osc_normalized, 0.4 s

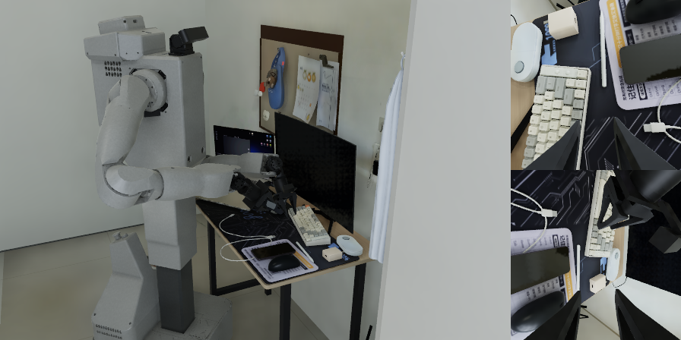R 460 -47 204, 42 61 -67, 50 46 73, 35. L 506 96 114, 47 -36 -81, -78 -59 -19, 35. Camera 968 -1589 936, -32 88 -34, 94 34 0

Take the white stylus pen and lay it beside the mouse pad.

[0.000, 0.001, 0.002, 0.000, 0.000, 0.000, 0.20, -0.033, 0.071, 0.051, 0.001, 0.006, -0.004, 0.20]
